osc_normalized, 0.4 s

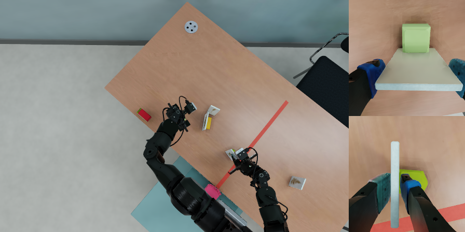R 263 48 78, 14 62 -77, 96 -27 -4, 7. L 232 373 68, 17 -5 -98, -27 -96 0, 57. Camera 66 272 1277, 13 11 -99, 65 -76 0

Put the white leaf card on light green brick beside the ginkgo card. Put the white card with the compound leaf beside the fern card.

[0.000, -0.002, -0.001, 0.000, -0.007, 0.003, 1.00, -0.001, 0.000, -0.002, 0.007, 0.000, 0.005, 0.68]
